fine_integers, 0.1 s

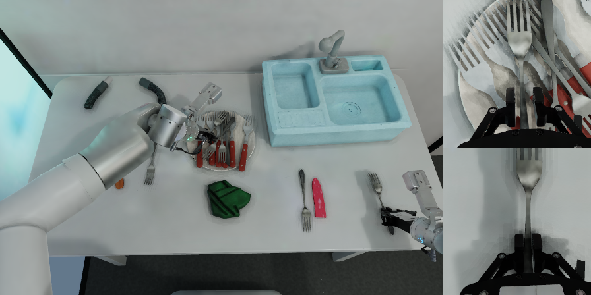R 383 -436 13, 53 7 -85, 14 -99 0, 8. L 601 62 51, 44 -29 -85, -55 -83 0, 17. Camera 145 8 851, 45 1 -89, 2 -100 0
38332,-43607,1261,-29758,-2070,-8539,828,60061,6202,5127,27522,-8263,7859,1676

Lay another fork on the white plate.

38332,-43592,1249,-29750,-2078,-8548,0,59952,6188,5063,27466,-8306,7846,1747
